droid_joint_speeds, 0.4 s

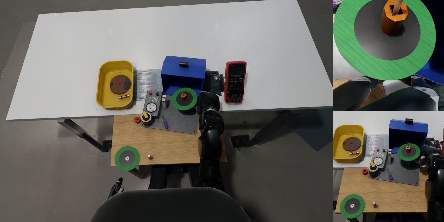R joints -42 11 -15 2 -102 11 55, 531 -115 56, 25 29 -92, 95 -24 18, 0, tips -6 97 165, -6 127 173, -16 96 119, -34 97 119, -51 98 109. L joints 25 31 -18 -36 -100 6 43, 248 208 -6, 92 -36 18, 17 -7 -98, 0, tips -13 104 166, -14 134 173, 1 103 122, 22 107 121, 38 109 117. Camera 154 -11 853, 40 3 -91, -2 -100 -5

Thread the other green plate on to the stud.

[0.00, 0.00, 0.00, 0.00, 0.00, 0.00, 0.00, 1.00, 0.000, 0.000, 0.000, 0.000, 0.000, 0.000, 0.000, 0.000, 0.000, 0.000, 0.000, 0.000, 0.000, 0.000, 0.000, 0.00, 0.00, -0.01, 0.00, 0.00, 0.00, 0.00, 1.00, 0.000, 0.000, 0.000, 0.000, 0.000, 0.000, 0.000, 0.000, 0.000, 0.000, 0.000, 0.000, 0.000, 0.000, 0.000]
